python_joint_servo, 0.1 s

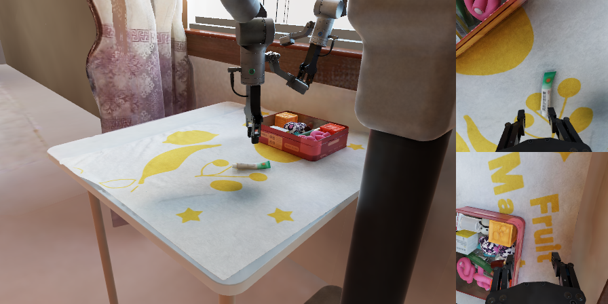R joints 73 60 -86 -78 107 68 -9, 468 -310 142, 10 26 -96, 20 -95 -23, 56. L joints -102 16 132 -102 -44 35 -34, 339 55 84, 1 -5 -100, -87 50 -4, 34. Camera -225 623 384, 70 -60 -40, -65 -76 0
right.servo_j([1.267, 1.055, -1.503, -1.355, 1.872, 1.188, -0.153])
right.gripper.move(0.056)
left.servo_j([-1.774, 0.273, 2.305, -1.788, -0.768, 0.613, -0.602])
left.gripper.move(0.034)

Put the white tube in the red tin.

left.servo_j([-1.784, 0.275, 2.345, -1.789, -0.728, 0.567, -0.625])
left.gripper.move(0.035)
